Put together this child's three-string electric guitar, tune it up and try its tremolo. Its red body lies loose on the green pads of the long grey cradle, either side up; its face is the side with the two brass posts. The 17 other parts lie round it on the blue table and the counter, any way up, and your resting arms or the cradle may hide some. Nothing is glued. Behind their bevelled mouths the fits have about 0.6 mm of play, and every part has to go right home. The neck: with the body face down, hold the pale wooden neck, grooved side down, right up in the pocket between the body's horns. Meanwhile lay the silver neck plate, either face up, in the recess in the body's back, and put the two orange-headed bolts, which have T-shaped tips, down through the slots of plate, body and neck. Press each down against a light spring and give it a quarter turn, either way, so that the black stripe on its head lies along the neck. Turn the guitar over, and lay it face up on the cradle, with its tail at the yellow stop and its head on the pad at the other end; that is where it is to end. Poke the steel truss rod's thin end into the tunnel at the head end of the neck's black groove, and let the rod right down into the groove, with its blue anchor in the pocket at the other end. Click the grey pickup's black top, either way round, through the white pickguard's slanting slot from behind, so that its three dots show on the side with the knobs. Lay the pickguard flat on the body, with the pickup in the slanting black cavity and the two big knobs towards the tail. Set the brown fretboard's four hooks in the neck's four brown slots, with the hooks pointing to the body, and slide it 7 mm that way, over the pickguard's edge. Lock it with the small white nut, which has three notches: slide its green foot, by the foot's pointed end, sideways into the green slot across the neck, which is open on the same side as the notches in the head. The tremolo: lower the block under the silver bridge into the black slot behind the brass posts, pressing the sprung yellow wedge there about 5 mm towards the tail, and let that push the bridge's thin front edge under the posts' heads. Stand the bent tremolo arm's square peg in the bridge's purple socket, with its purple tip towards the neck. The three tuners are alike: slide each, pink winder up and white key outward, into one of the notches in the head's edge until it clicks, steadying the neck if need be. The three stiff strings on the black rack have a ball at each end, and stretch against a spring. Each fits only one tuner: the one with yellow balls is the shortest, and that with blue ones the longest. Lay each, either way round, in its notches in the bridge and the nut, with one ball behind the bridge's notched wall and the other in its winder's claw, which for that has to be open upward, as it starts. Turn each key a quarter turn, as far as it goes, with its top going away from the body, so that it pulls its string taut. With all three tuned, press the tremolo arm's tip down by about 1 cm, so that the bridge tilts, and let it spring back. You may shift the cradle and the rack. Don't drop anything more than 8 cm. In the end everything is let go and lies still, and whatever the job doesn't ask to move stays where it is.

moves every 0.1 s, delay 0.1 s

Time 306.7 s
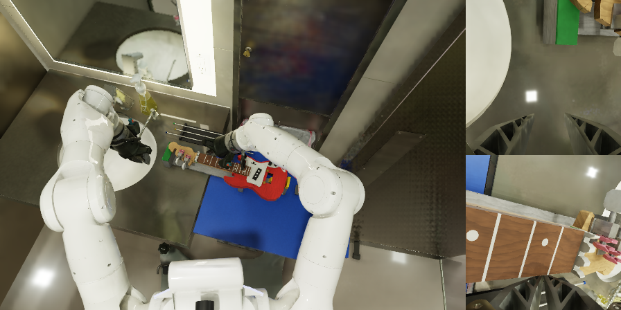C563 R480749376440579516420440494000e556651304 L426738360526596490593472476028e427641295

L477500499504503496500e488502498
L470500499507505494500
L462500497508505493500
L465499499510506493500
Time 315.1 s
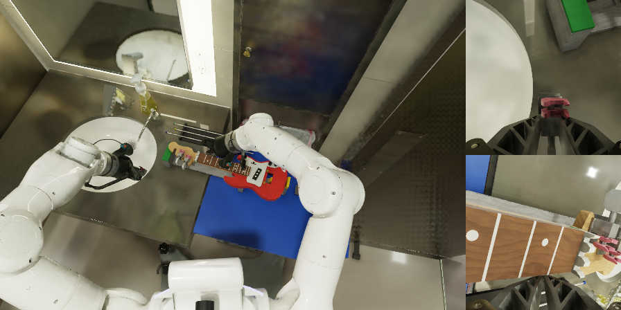C563 R480749376440579516420440494000e556651304 L422749358526593526585491449014e402635273

L522496509497496504490
L526496511495493505490
L535494515496493505490
L521496510498495504490
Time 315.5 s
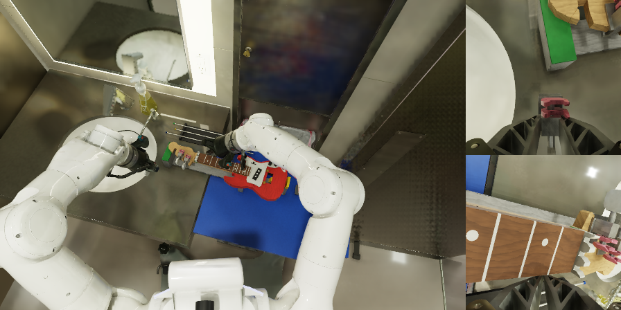C563 R480749376440579516420440494000e556651304 L432748362518596522590493457014e412632279

L518497509498496504490
L518497510497494504490
L522496511498496504490
L516497509499496504490
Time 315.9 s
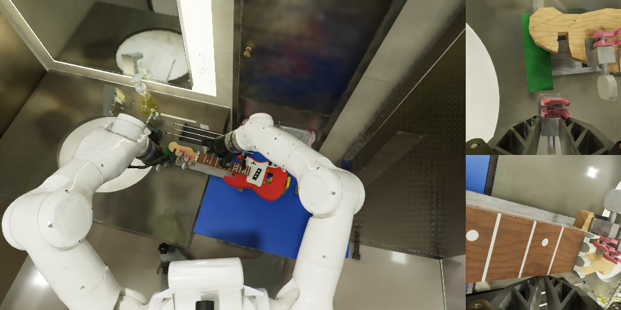C563 R480749376440579516420440494000e556651304 L441746366511598519593496464014e422632285

L513498507499497503490
L509498505499498502490
L505502504
L503505504
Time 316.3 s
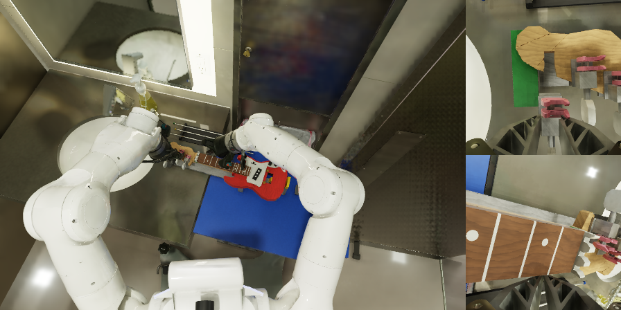C563 R480749376440579516420440494000e556651304 L446746369507598518595499468014e429633288

L502506503499499501490e513503505
L502504503e514501504
L499504504
L498506503
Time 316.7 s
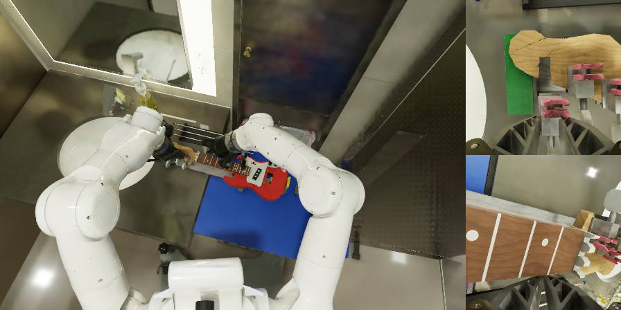C563 R480749376440579516420440494000e556651304 L447748370506598517595500469014e433634290

L500505502
L500502501
hold
hold
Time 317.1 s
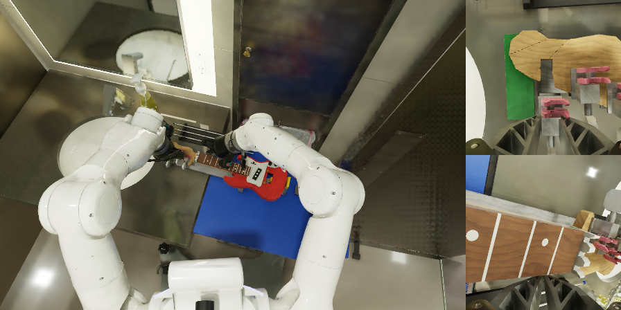C563 R480749376440579516420440494000e556651304 L447749371506598517595500469014e433635291

hold
L499500502
L499500504
L499500504
L500501505
L502501506
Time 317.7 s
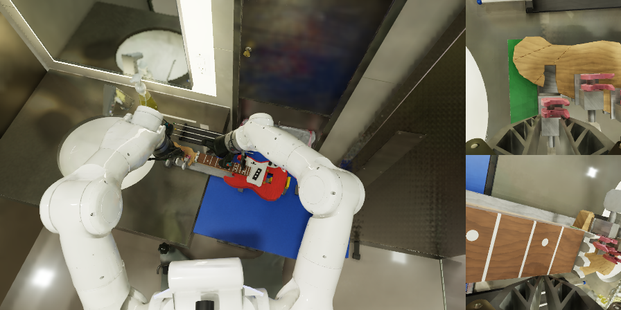C563 R480749376440579516420440494000e556651304 L447749372506598517595500469014e433635292

L502500506e511503504
L503499507e512502503
L501500507
L500500504
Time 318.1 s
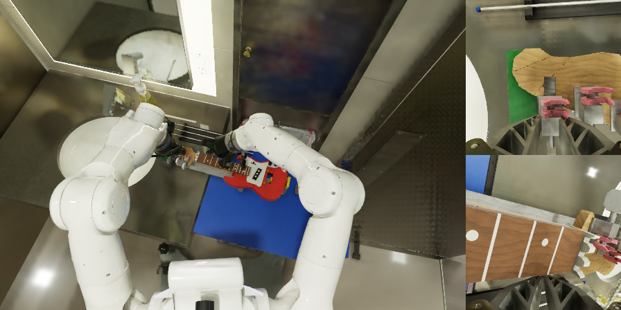C563 R480749376440579516420440494000e556651304 L448749375506598517595500469014e436636293

hold
hold
hold
L501500502
L502500504
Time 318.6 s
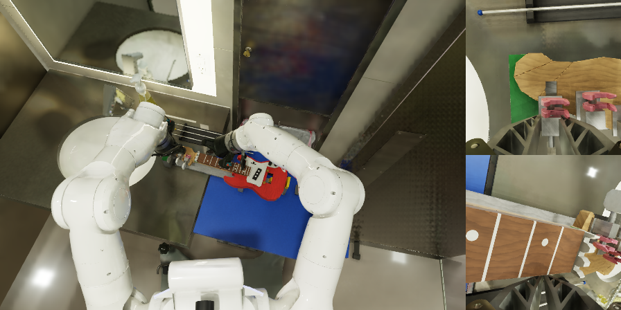C563 R480749376440579516420440494000e556651304 L448749375506598517595500469014e437637294

L503500506
L503500507
L503499508
L503499508e510503503
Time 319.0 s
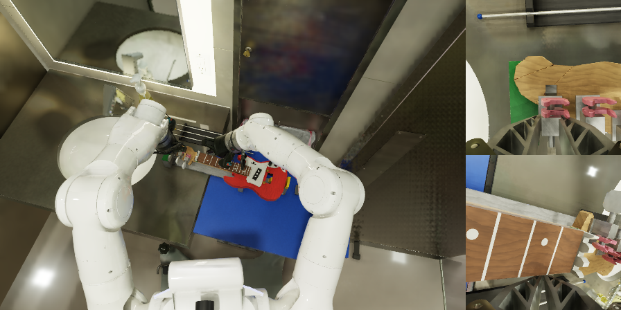C563 R480748376440578516420440494000e556651304 L449749377506598517595500469014e437639295

L503500509e512503503
L502500508
L501499505
L500499502
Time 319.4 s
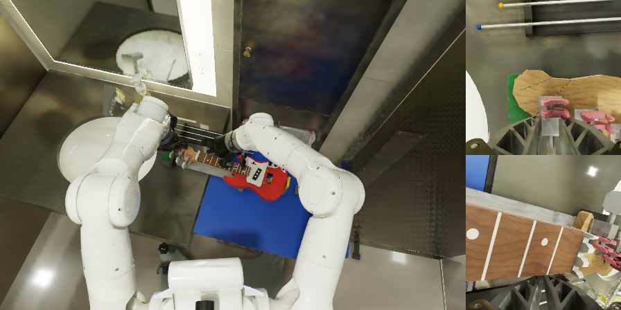C563 R480748376440578516420440494000e556651304 L450749380506598517595500469014e440640296

hold
hold
L500500501501501500514
L500500501501501500511
L500500500500500500508
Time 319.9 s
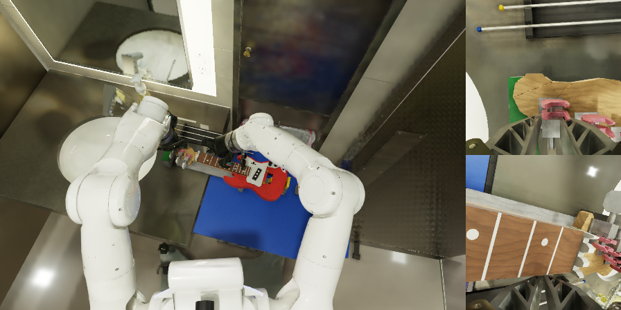C563 R480749376440578516420440494000e556651304 L450749380506598518595500468019e440640297

hold
hold
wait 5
R502491504 L500491499
R503482507 L499482497
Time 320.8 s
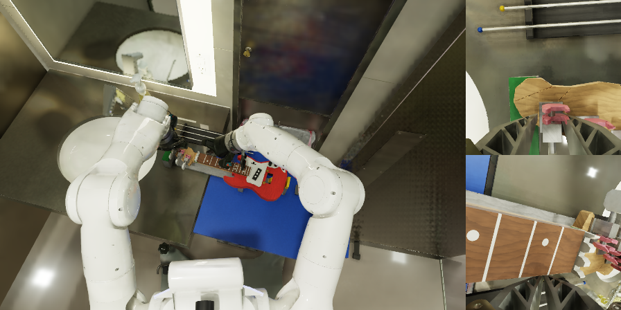C563 R480748376440579515420440494000e556650303 L450749380506598517595500469023e440640296

R511477499500503495500 L498476495503505502500
R518478488501505491500 L498476492506510503500
R523488479501505488500 L499481491506512503500
R526498476500506487500 L499486491506511503500
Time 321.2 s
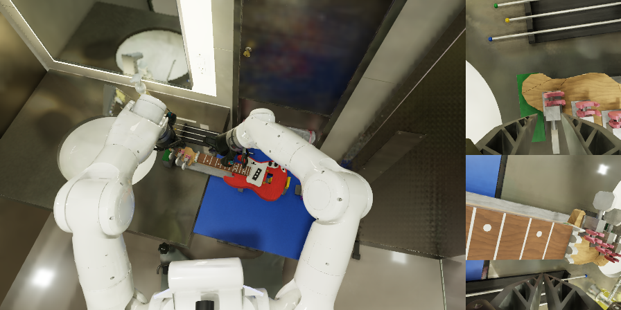C563 R485741373448583518415447498000e556643299 L449740378505597522592505460023e440634290

R524502477500506489500 L500490492505509503500e504485483
R523501477500506489500 L499490492505510504505e505486483
R526502476500506487500 L497489492505511505505
R523501478501505488500e501484482 L497490492505509504500
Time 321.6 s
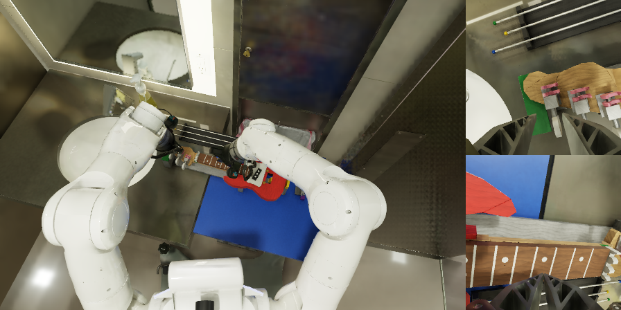C563 R496742363465591521407463506000e556633290 L448736376504595530584513447026e440627283

R523502477501506489500e502486482 L498490492505509504500
R524501475501507489500 L498490492505510505500
R523501477501506489500 L499490493505509504500
R524502478502506489500 L500495496502505502500
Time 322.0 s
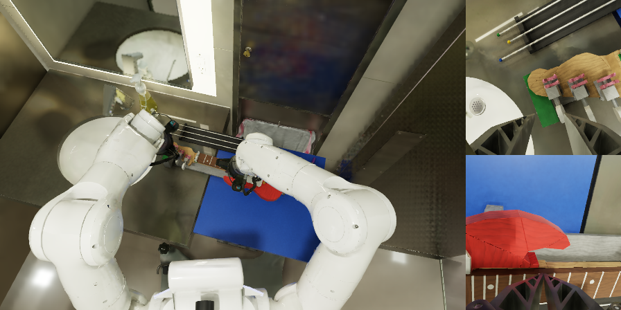C563 R505743353482595525403478514000e554626283 L447731373502593537575523438028e440623277

R526502476502506488500 L500498498
R524502477502506489500
R521505480502505490500
R518508483502505491500
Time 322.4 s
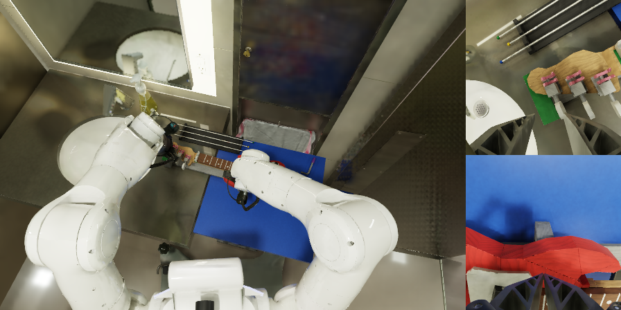C563 R515744344500596528403493522000e551622276 L447731372502593537573524436028e439622275

R513508487501504493500e496499498
R506510495501501497500e501503505
R501513500
R501512500
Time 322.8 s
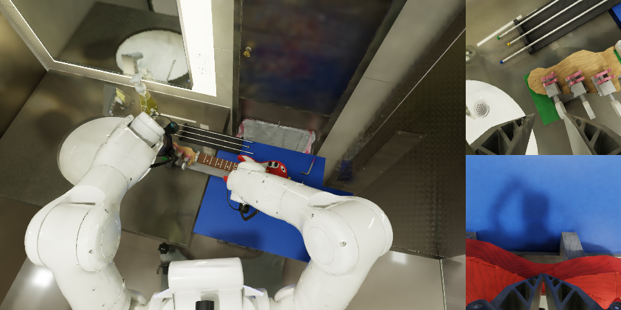C563 R519748340508595530403500525000e548621276 L447731372502593537573524436028e439622275

R502507503
R502504507
R502501507
R502500506
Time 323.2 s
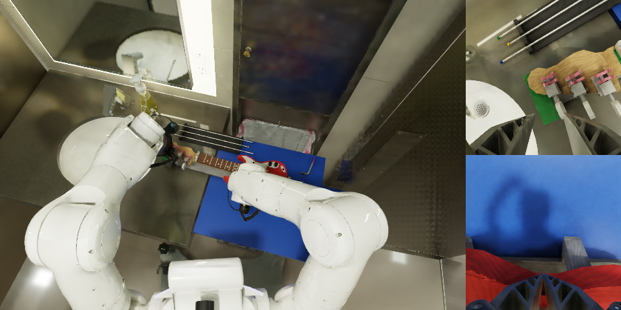C563 R520751341508595530403500525000e548623279 L447730372502593537573524436028e439622275

R502500507
R501499507
R501499507
R503499508
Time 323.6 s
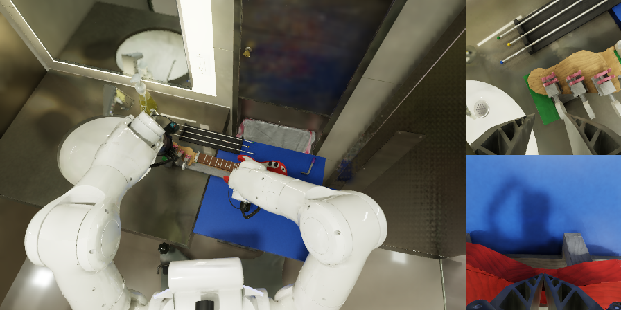C563 R520751342508595529403500525000e548623279 L447730372502593537573524436028e439622275

R503499508
R502499506
R502499504
R502498504
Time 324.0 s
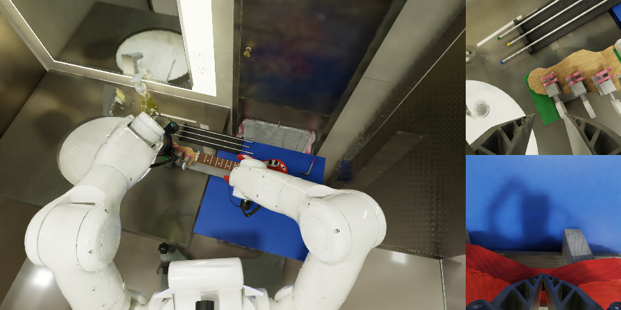C563 R520752344508595529403500525000e548623280 L447730372502593537573524436028e439622275

R502498504
R501499503
hold
hold
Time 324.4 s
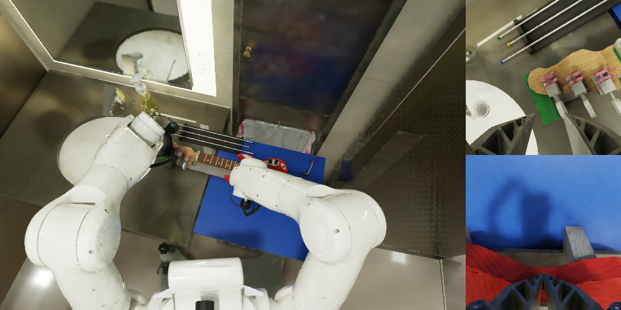C563 R521751344508595530403500525000e548623279 L447730372502593537573524436028e439622275

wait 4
R499487497
R498474494
R504471495500493498514
R512476497500486495510
R518486499501483494516
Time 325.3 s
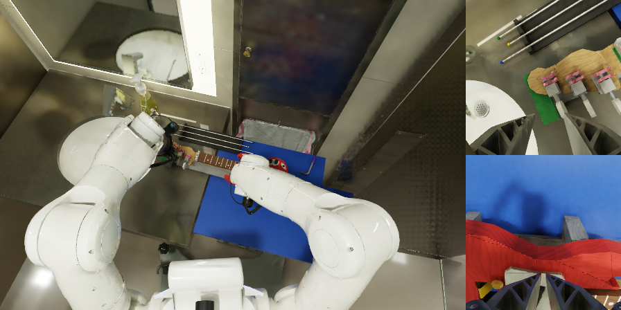C563 R522742344508595531402502519007e551620274 L447730372502593537573524436028e439622275

R518493499501482494509
R519497497500482494516
R518497498500482493512e522503493
R518498497499483493517e523504494
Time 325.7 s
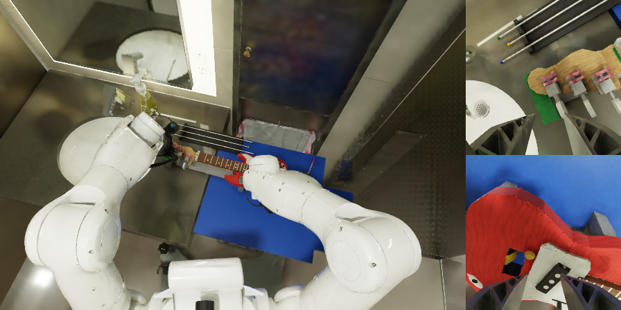C563 R530738345509593536401512492027e557619268 L447730372502593537573524436028e439622275

R518498497499483493512
R518499498499482493516
R518500498499482493511
R519501497498483494514
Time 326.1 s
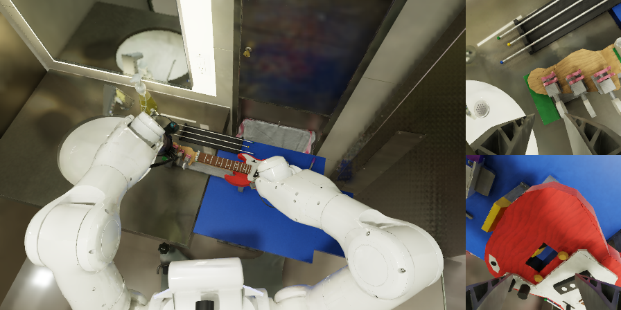C563 R538737346509592539409523467048e566621266 L447730372502593537573524436028e439622275

R520502497497483494509
R521504497496483494512
R521506496496482495509
R522508497494483496510e525515496
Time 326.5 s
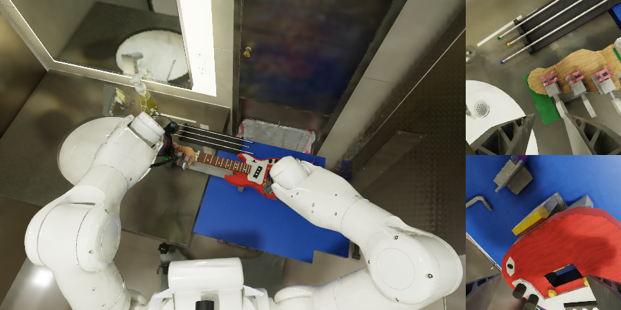C563 R547738347507592538423530443064e576625264 L447730372502593537573524436028e439622275

R523510496493483496506
R524512497492484497506
R524515495490484499500
R523518495489485500500e499504510
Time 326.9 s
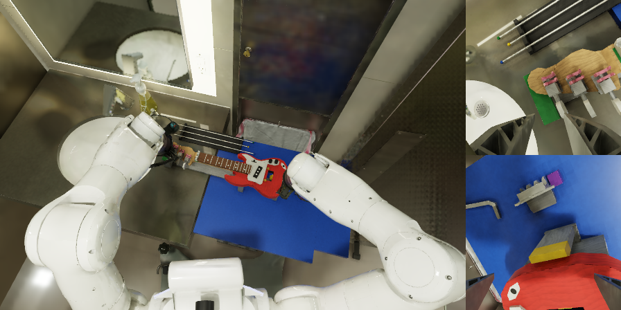C563 R556742346503595530443526422074e584630264 L447730372502593537573524436028e439622275

R524520495489486501500e496503515
R523519495490486501500
R520516496491489501500
R515513497492492501500
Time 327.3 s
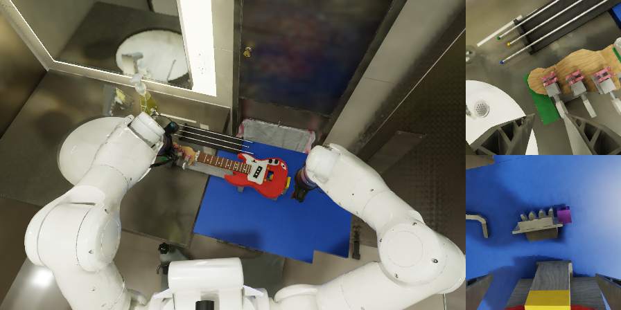C563 R565749344496599516461514409075e584633268 L447730372502593537573524436028e439622275

R509507498496496501500
R507506498497496501500
R506507497496495501500
R508507498496496501500
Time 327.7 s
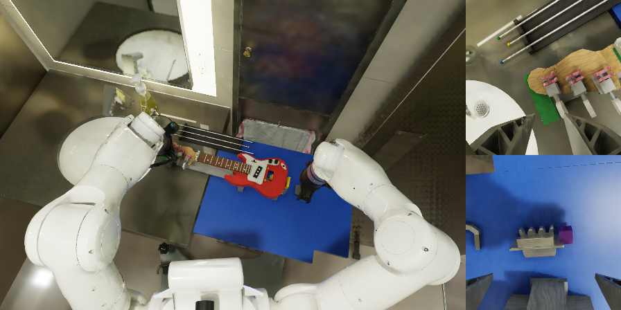C563 R569752344494599510470507405075e583635272 L447730372502593537573524436028e439622275

R506506498497497501500
R505505498497497501500
R504505497497497501500
R504505498498497501500
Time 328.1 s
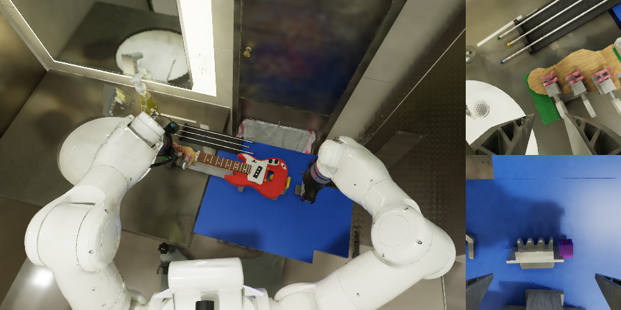C563 R572754344492600505475503403075e584637275 L447730372502593537573524436028e439622275

R504505498498497501500
R503503498
R501501498
R499501498
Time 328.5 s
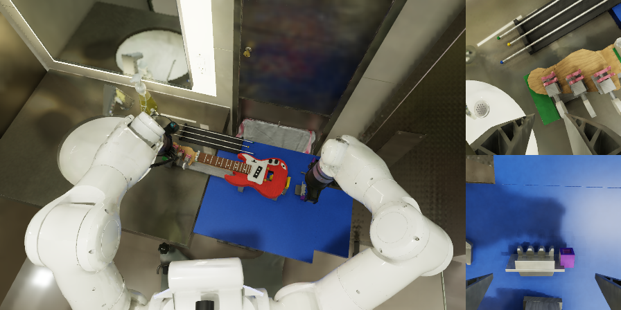C563 R573756344491600503478501402075e584638276 L447730372502593537573524436028e439622275

R499501498
R499501498
R499501498
R499501498
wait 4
R500509500
R500517500
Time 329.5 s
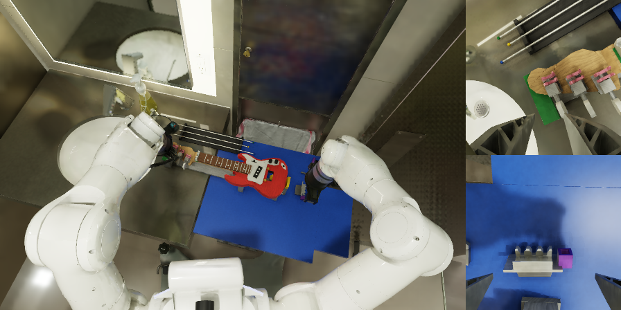C563 R573756343491600503478501402075e584638277 L447730372502593537573524436028e439622275

R499518501500500501500
R499514502
R499511503
R499509502
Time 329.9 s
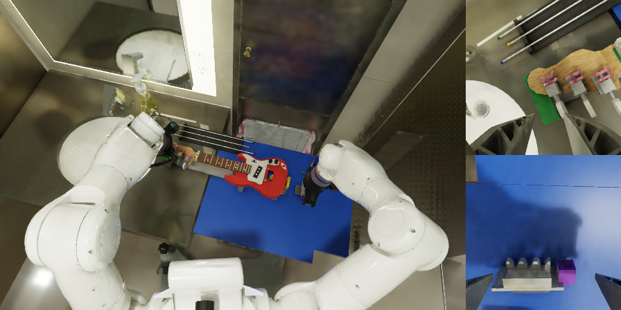C563 R573763343490599502477500403075e585641279 L447730372502593537573524436028e439622275

R499506502
R499505502
R499505503
R499505503
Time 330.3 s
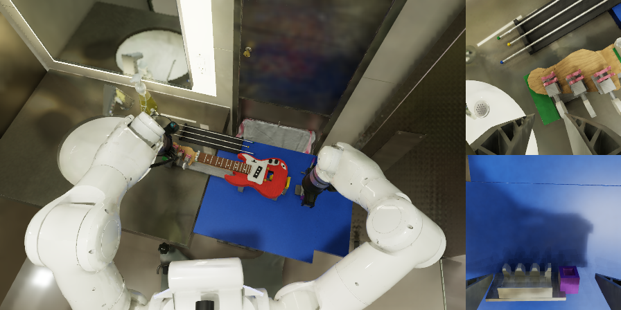C563 R573766343490599502478500403075e585642281 L447730372502593537573524436028e439622275

R499505503
R499504502
R500502502
R500500502
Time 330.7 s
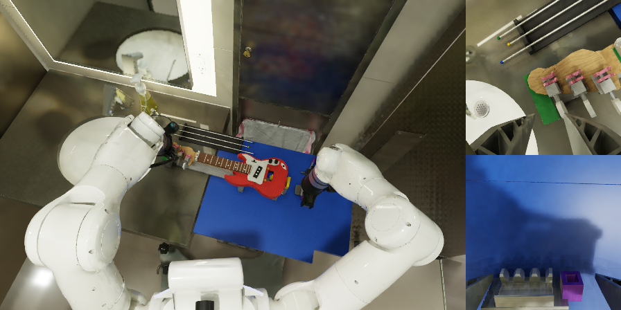C563 R573768343490599502478500403075e585643282 L447730372502593537573524436028e439622275

R500500502
R500500503
R500499502
R500499502
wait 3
R500500500500500500460
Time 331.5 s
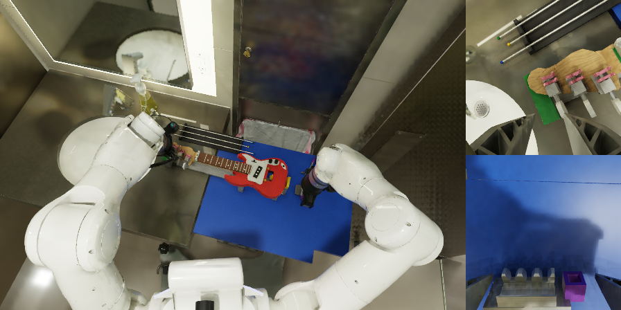C563 R573768343490599502478500403075e585644282 L447730372502593537573524436028e439622275

R500500500500500500460
R500500500500500500460
R500500500500500500460
R500500500500500500460
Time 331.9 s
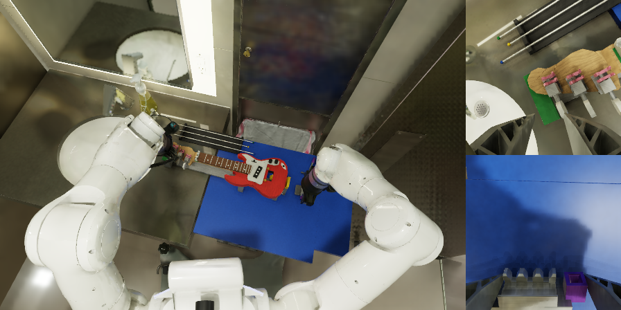C563 R573768343490599502478500403058e585643282 L447730372502593537573524436028e439622275

R500500500500500500460
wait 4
R500497499500509500490
R499494498500517500490
R499495497500519500490
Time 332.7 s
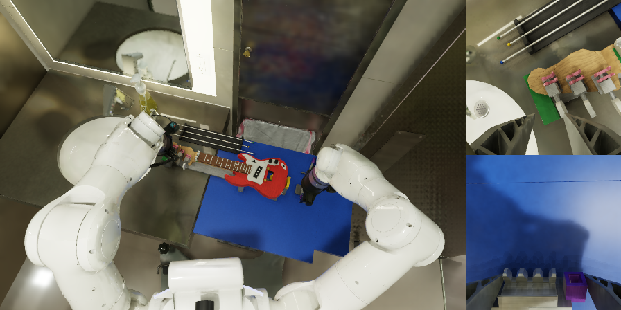C563 R573767343490599504469500405058e585643281 L447730372502593537573524436028e439622275

R499498497500519500490
R499500496499519500490
R499500496499519500490
R498499497500519500490
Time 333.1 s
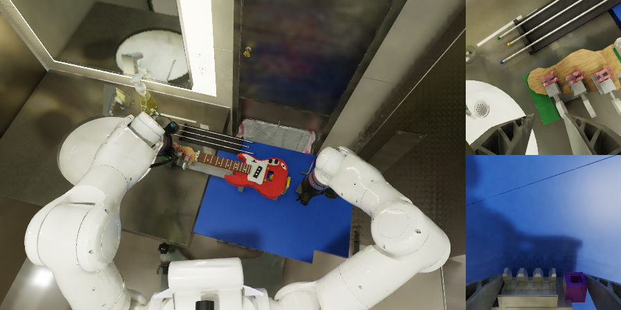C563 R573766343492600506444500417058e587643278 L447730372502593537573524436028e439622275

R498500497500519501490
R498500497500519501490
R499501497500519500490
R498503497500516500490
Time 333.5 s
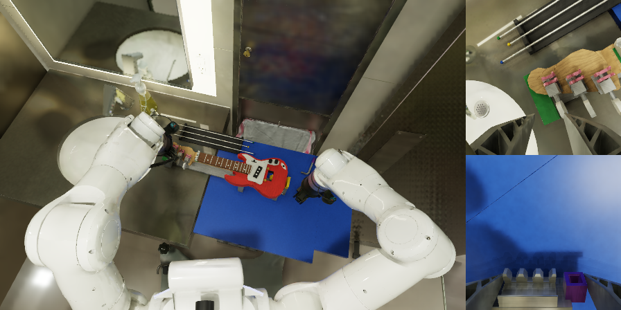C563 R573766342494599508422501437058e590644276 L447730372502593537573524436028e439622275

R498505497500514501490
R498504497500509501490
R498503497499504500490e494495504
R499501498e493494504
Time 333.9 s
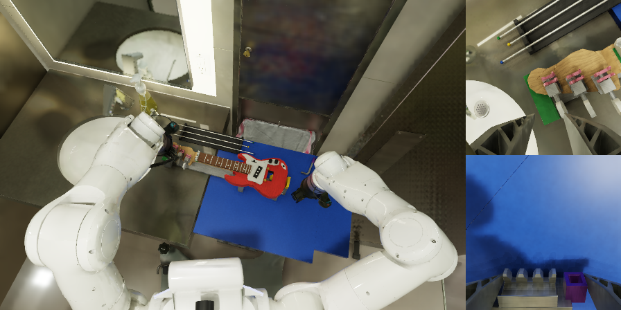C563 R572768342495599510413501451058e591645275 L447730372502593537573524436028e439622275

hold
R500501498
hold
hold
R499500499500500501515
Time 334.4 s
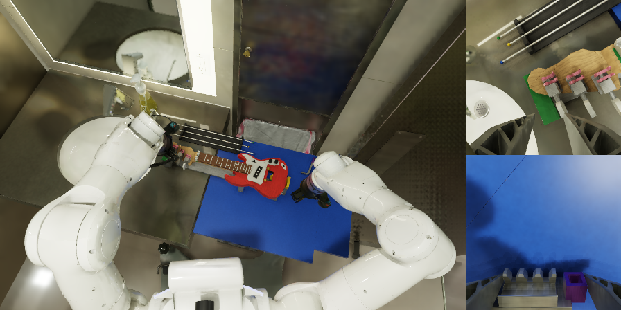C563 R572768341496599509413501451058e590644276 L447730372502593537573524436028e439622275

R499500499500500501515
R500500500500500500513
hold
hold
